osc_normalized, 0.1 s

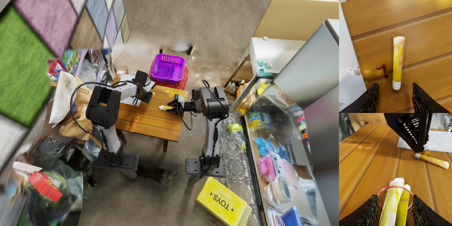R 334 -10 14, 1 97 -25, 100 -1 -1, 41. L 384 123 27, 37 -18 -91, -42 -91 0, 40. Camera -189 -34 949, 46 1 -89, 8 -100 2

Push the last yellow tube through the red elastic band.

[0.000, 0.000, 0.000, 0.000, 0.000, 0.000, 0.28, 0.005, -0.004, -0.012, 0.005, -0.003, -0.002, 0.14]
